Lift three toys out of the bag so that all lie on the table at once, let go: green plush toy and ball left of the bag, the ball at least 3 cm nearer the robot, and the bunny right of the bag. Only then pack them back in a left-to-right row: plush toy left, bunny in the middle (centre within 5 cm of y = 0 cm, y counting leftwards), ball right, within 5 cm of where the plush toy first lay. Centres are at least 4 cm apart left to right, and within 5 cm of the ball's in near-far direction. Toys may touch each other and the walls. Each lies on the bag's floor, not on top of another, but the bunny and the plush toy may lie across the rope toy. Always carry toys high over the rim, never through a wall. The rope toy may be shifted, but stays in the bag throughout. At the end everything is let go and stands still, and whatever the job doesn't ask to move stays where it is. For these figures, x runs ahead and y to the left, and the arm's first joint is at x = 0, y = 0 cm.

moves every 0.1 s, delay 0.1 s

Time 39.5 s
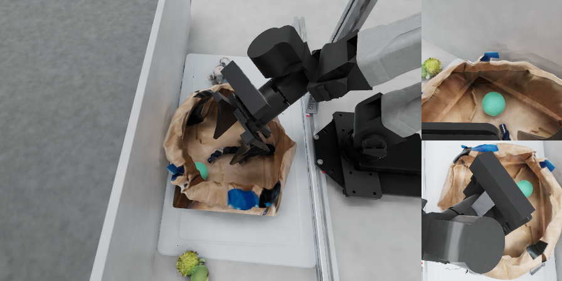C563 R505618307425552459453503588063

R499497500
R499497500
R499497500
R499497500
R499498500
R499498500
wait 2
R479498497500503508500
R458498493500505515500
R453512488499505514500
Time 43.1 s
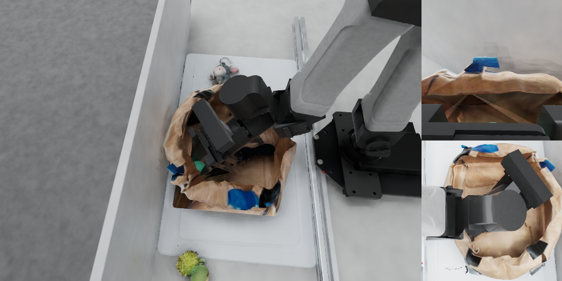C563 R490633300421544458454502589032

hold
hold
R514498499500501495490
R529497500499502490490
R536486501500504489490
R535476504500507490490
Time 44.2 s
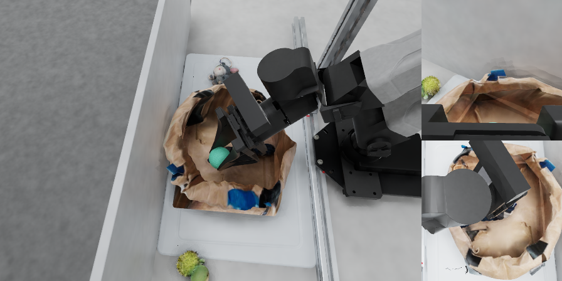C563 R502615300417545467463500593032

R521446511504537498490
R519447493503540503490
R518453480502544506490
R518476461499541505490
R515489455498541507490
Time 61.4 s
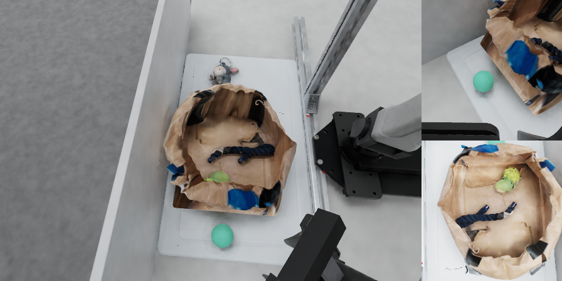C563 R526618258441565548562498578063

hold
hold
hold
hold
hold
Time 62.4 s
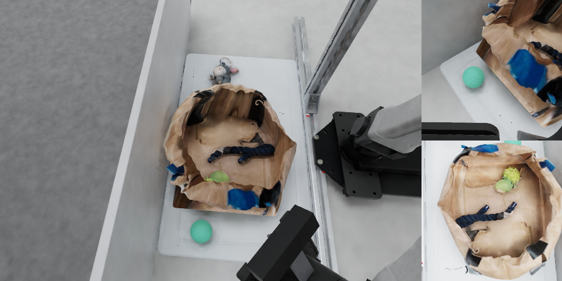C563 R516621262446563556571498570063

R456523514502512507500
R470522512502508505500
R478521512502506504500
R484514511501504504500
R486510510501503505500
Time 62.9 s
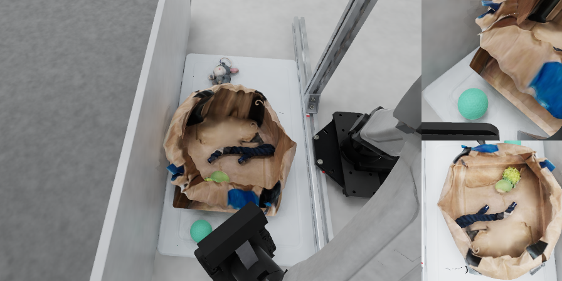C563 R505631268455560566580496559063

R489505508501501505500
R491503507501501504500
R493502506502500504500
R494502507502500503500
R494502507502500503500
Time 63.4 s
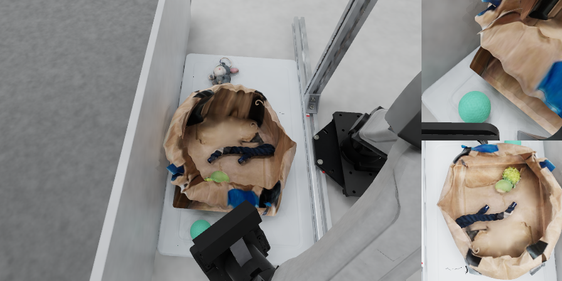C563 R504633268455561566582497558063

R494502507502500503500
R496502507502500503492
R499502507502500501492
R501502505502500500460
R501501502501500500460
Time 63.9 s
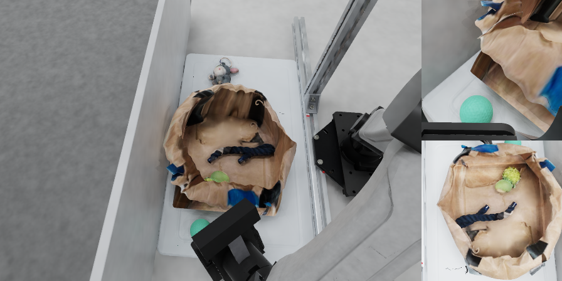C563 R502633270454558567582499558048

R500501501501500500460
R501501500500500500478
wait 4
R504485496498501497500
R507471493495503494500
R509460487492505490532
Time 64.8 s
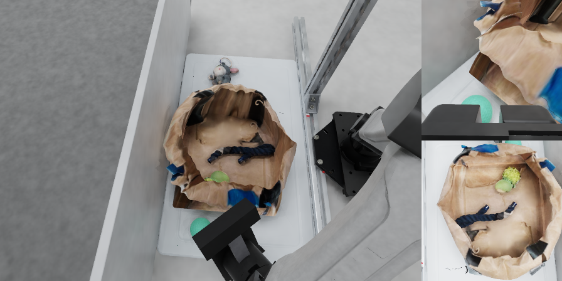C563 R503634270454558568582497558000

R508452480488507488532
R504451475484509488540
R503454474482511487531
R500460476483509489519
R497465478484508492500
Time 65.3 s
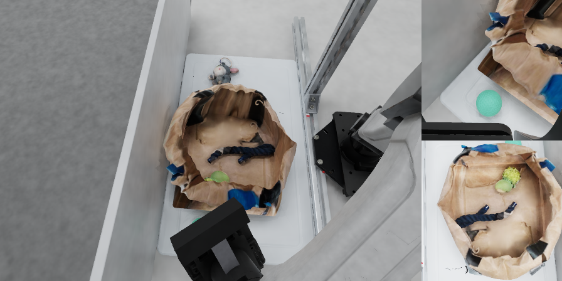C563 R500622263465570562586497551057

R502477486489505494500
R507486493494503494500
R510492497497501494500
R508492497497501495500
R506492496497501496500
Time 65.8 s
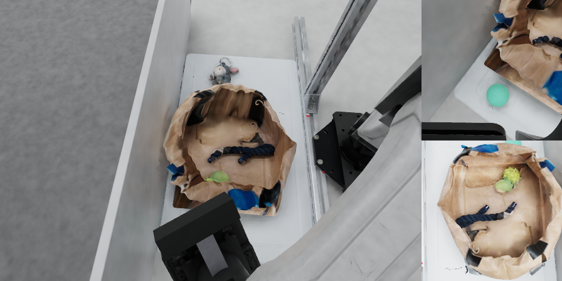C563 R499616259470576558588498548059

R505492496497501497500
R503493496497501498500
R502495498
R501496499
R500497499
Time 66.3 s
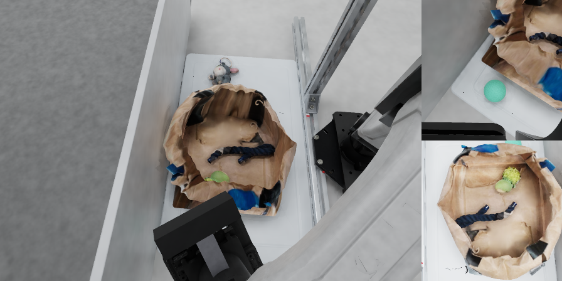C563 R500615258473578556588496547059

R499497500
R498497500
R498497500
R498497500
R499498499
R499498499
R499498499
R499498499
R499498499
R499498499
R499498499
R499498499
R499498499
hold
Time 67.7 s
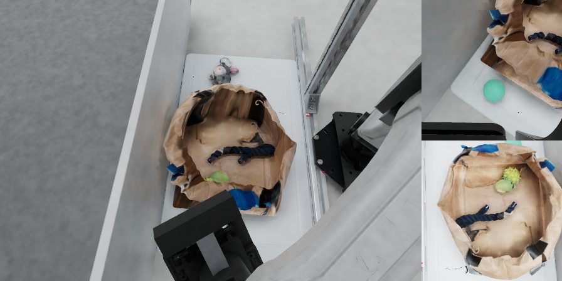C563 R500615258474579556589496546059

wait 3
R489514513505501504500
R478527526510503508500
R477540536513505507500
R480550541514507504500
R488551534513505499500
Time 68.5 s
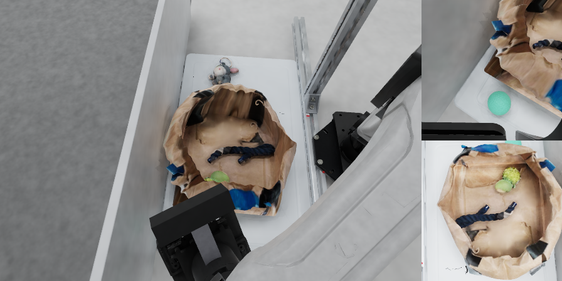C563 R496618263471575560590500544059

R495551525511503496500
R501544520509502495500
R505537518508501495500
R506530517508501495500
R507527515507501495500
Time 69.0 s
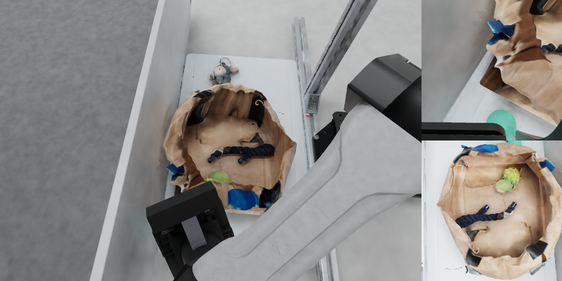C563 R492627269474571565592498539059

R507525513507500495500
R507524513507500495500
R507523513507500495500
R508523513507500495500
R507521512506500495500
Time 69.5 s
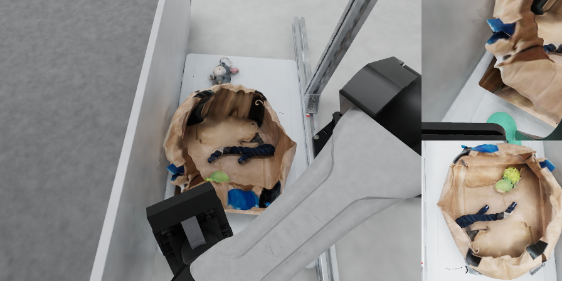C563 R493629270475570566592496539059

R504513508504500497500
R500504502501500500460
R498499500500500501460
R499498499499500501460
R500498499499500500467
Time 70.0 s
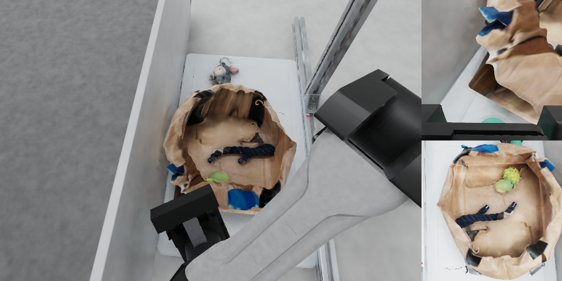C563 R494634273477568570592491539033

R500498499499500500469
R500498499500500500469
R500498499500500500469
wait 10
R501480496499499501490
R502462491499497502490
R500443488499495504490
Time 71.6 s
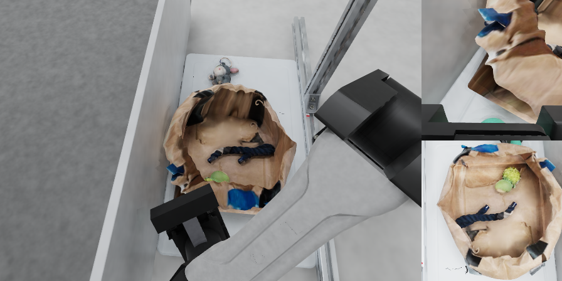C563 R494633273478568570592490539032

R499428485498493506490
R498416488496490510490
R499412495496489512490
R504419519500490511490
R505427537504492510490
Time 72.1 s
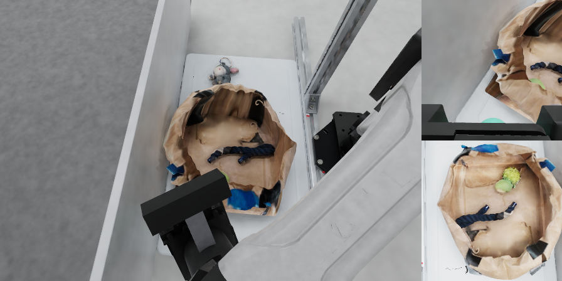C563 R493608268465568564589503546032

R506449555508497509490
R507469568511501507490
R506496575514505504490
R503512573514506504490
R500526566514506504490
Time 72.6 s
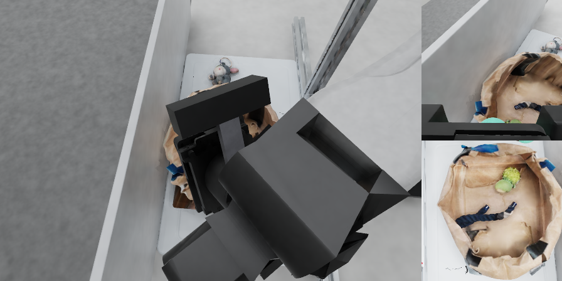C563 R497592290460558570589507545032

R498533560513505505490
R496535552511504505490
R494534546509504505490
R492531539507503506490
R491531535507502506490
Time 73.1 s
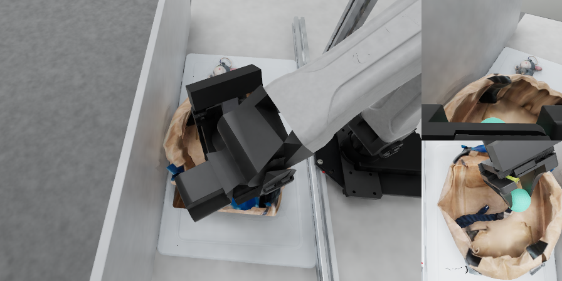C563 R501607315470547583593497536032

R491532532506501506490
R491533531506501505490
R493536530506500504490
R495539529506500502490
R498537524505499500490
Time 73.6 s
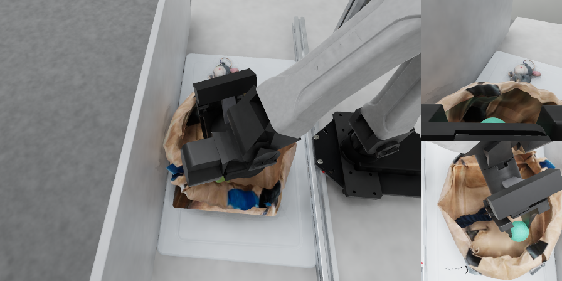C563 R501620328473540588595498531032

R499531519503499499490
R500523513503499499490
R504519510502499497490
R505514507502499497490
R506510505502499497490
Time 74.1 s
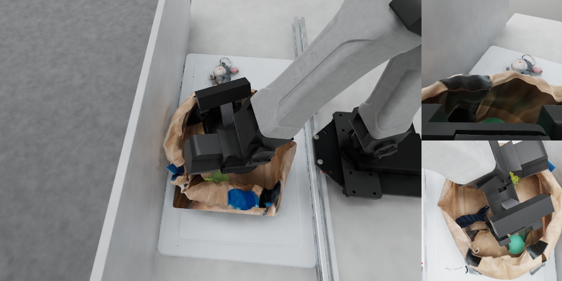C563 R502630334474538589595495530032

R505507504
R505507504
R506507504502499497533
R507507504502500497533
R506506503501500497531
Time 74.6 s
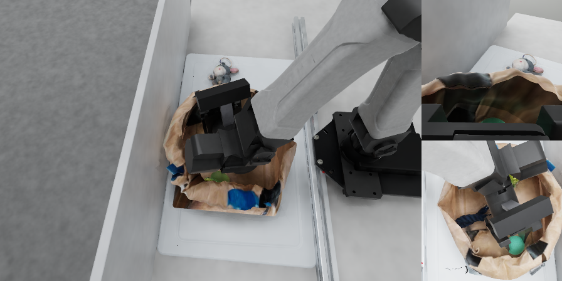C563 R502631335474537589595494531043

R503503502501500499511
hold
hold
hold
hold
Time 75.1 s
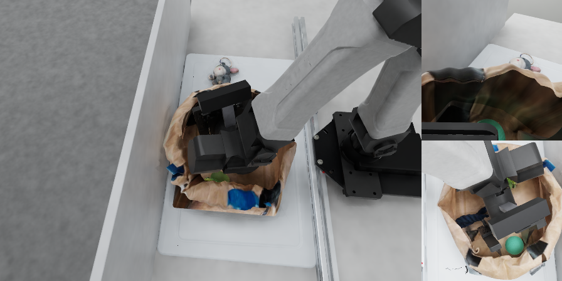C563 R504632335474537589595492531064

R503485495500500499500
R507470490500501497500
R509457483499501497500
R505446475497501501500
R505445472494502502500
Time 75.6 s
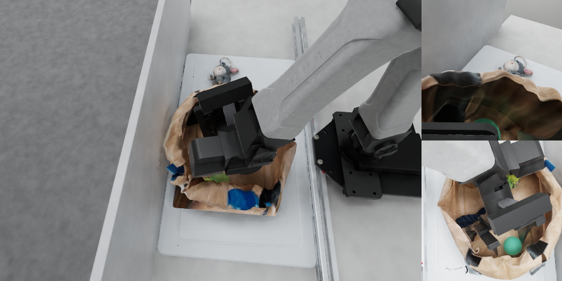C563 R505626333476538589594487531064

R511450474492503501500
R514453484489504499500
R515454491486505498500
R511450502481505497500
R506448510477505497500
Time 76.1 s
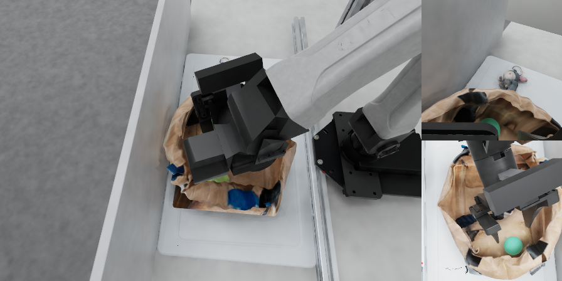C563 R505609327477543587595491530064

R500454526471505499507
R495462535467504501507
R493488542466503503507
R488509542466502506500
R487531533471499507500
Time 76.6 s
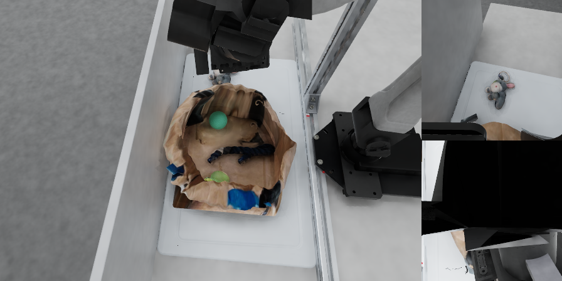C563 R507596346491568573599500511072

R484544525475498507500
R489548512481497503500
R497548502484497500500
R497529495489496501500
R493512493493496503500
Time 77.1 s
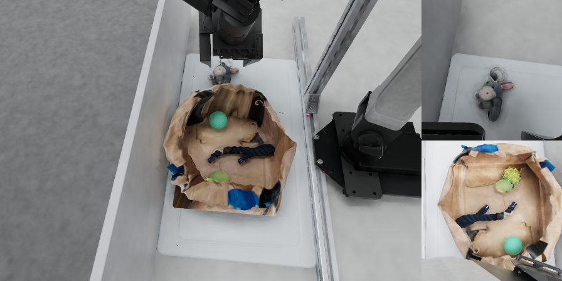C563 R509613359497583555600501504073

R491501494496497505500
R491499494496497504500
R493500493496498503500
R495500493496498503500
R496500494497499502500
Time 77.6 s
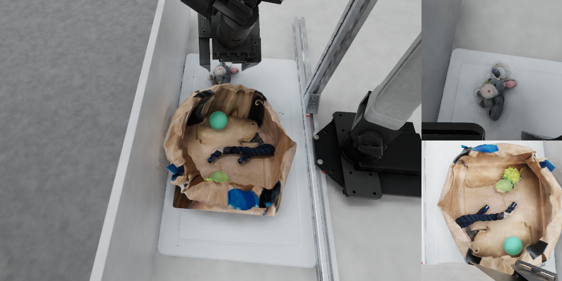C563 R508615358494585553600503506073

R497499496
R498499498
R499499499
hold
hold
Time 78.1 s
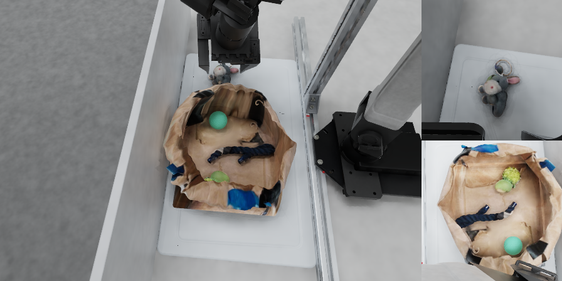C563 R507615357493586550600505507073

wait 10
R494503524511501502500
R489508548521502504500
R489522557524502503500
R496537556523502500500
R501542537516500498500
R501539522512499498500
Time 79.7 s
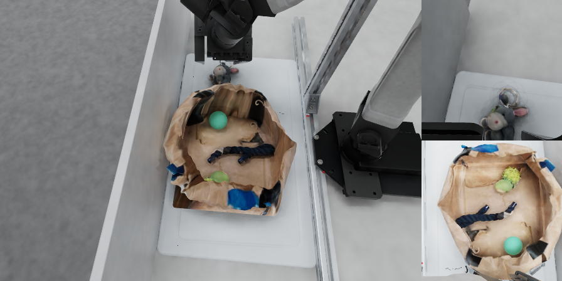C563 R504622370492576565600506506073

R501529511508498498500
R503524506506499498500
R504516504504499497500
R505511503504499497500
R505507503503499497500
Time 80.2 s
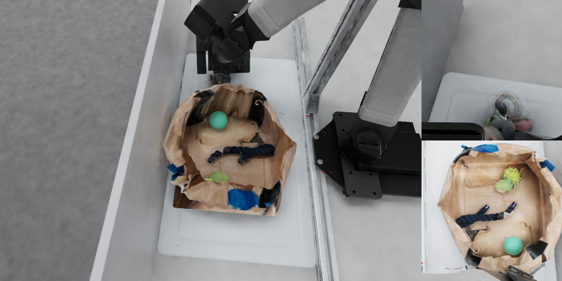C563 R505632373492572568600504507073

R506506502503500497500
R507507501502500497494
R508508500502500497494
R507508500501500497489
R504506500
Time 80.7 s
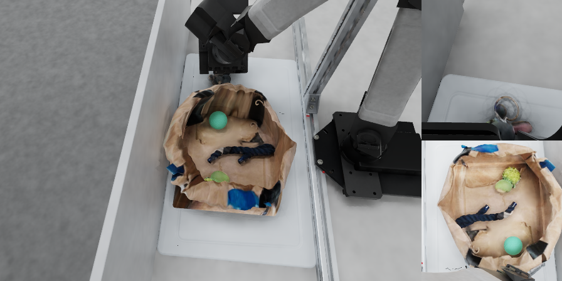C563 R506632373492571570600504507064

R501502501500500499460
R500500500500500500460
R499499500500500500460
R499499500500500500468
R499499500500500500468
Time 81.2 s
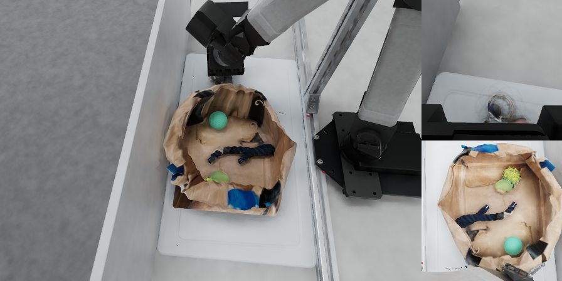C563 R506634373494571570600502507033

R499499500500500500468
R501485498498498500490
R502471496496497500490
R506453492493495499490
R505436489492493500490
R505420486492490503490
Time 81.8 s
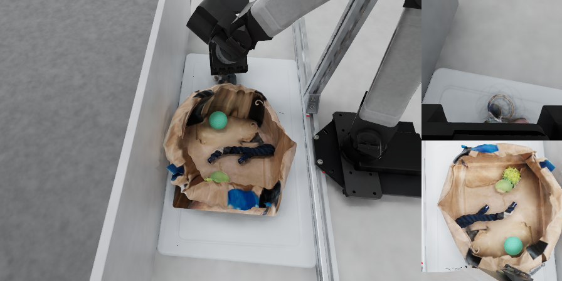C563 R508629372495573568600498510033

R509416481491488503490
R512422465491485501490
R512429453492484500490
R516451439495486499490
R518468429497488498490
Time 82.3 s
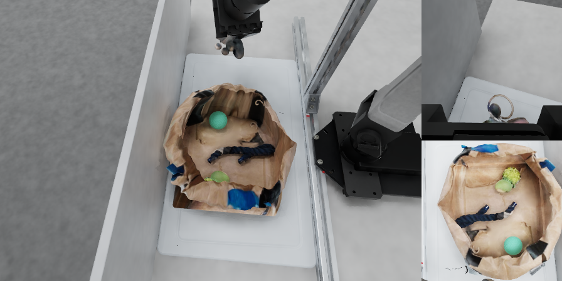C563 R508599366482574565597504522033

R517482425499490498490
R518490427501493499490
R513500428501494501490
R508504430501494505490
R496517435498492509490
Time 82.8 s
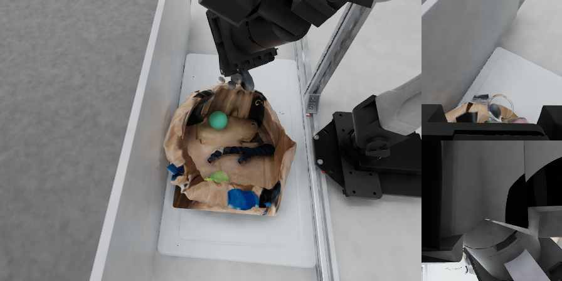C563 R507592334466572560589504546033

R487528439496491512490
R480538459494491512490
R471541474493491512490
R468541489494493511490
R468540495494493509490
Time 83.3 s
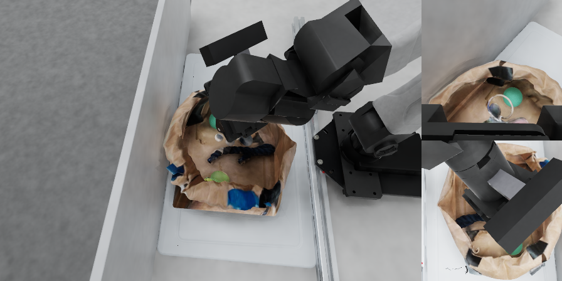C563 R505607315453571553580509560033

R471538499495493508490
R473536500495494507490
R478531499496494505490
R483527499496495504490
R489520498496497503490
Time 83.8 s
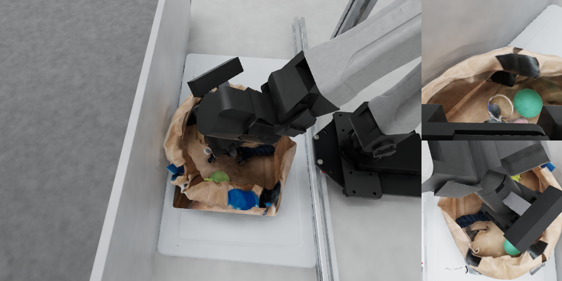C563 R499625318450571550577509563033

R494517498496498501490
R496510497496498501490
R497505497496498501490
R497502497496498501490
R498502497496499501490
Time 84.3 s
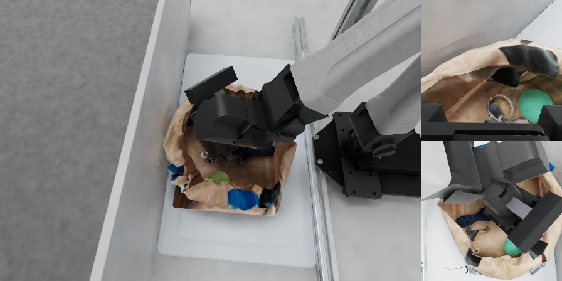C563 R498630318449571549576510564033

R499502497496499500490
R500503496497499500490
R501503497497499500536
R501503497498499500537
R501502498499499500535
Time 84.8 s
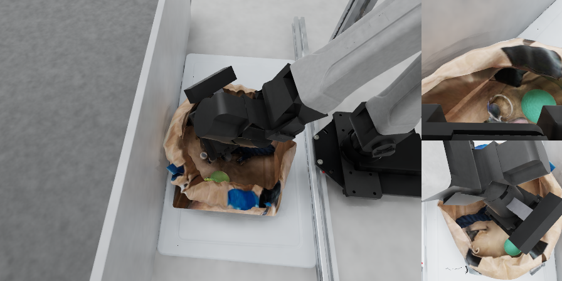C563 R498630318449572547576512564044

R500500499499500500514
hold
hold
hold
R508485499500498496500
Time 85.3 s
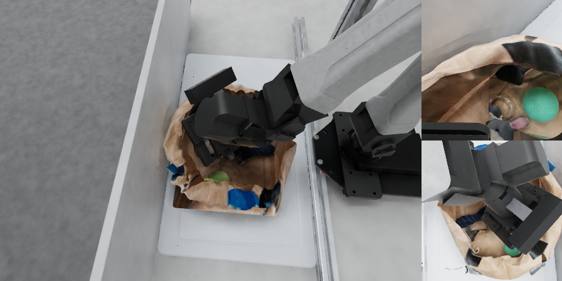C563 R498631317448572546575513565069

R516471498499497493500
R525458495498493490500
R526446493496490490500
R532449491495486486500
R542458490495484481500
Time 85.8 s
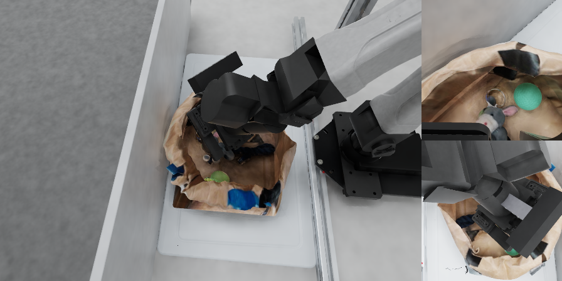C563 R503620316450577541572510569069

R550464490495481477505
R554464489495479475505
R543458491497480481500
R530452492498482488500
R520464495499487494500
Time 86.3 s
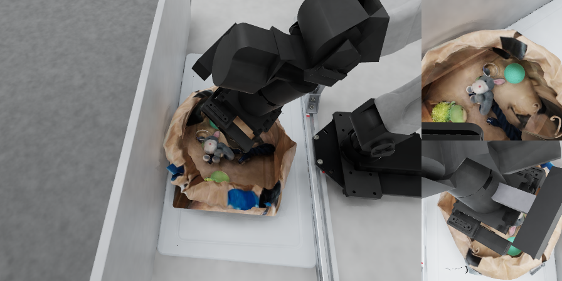C563 R514606312461588526557501582074

R515477497500492496500
R513488499500495497500
R510491499500497498500
R506490499
R504489500
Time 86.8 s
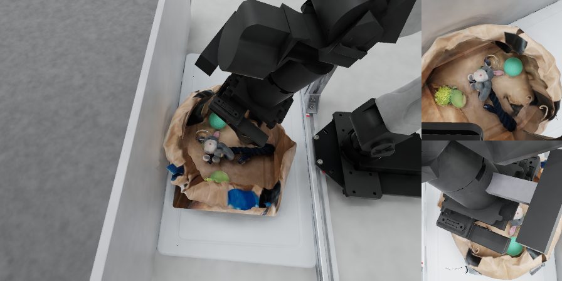C563 R518601312464590523551498586074

R502489500
R499491500
R499495500
hold
hold
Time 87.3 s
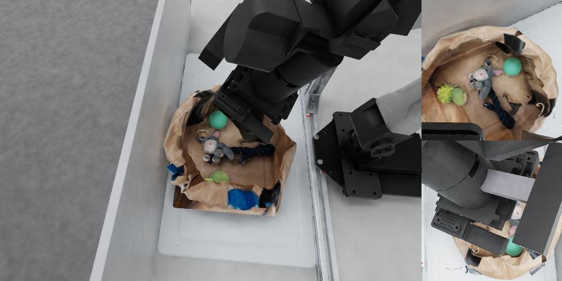C563 R518599312462590522550499587074

hold
hold
hold
hold
hold
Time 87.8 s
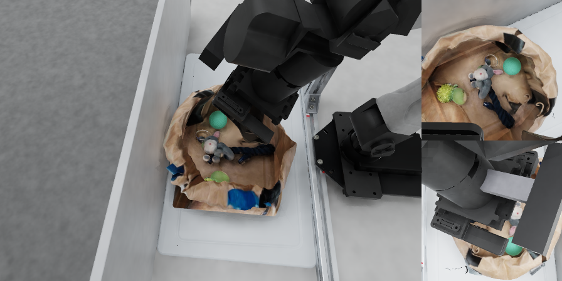C563 R519599312463590523550499587074

hold
hold
hold
hold
hold
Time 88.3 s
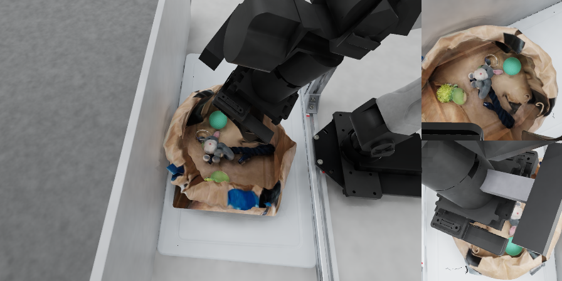C563 R519599312463590523550499587074

hold
hold
hold
hold
hold
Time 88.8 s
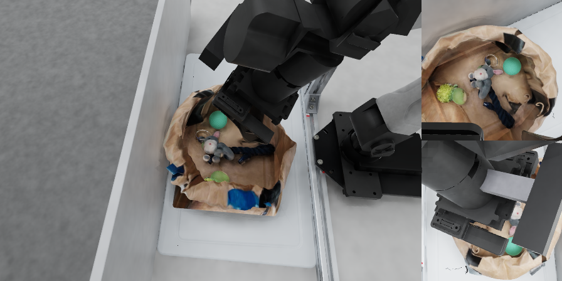C563 R519599312463590523550499587074

done
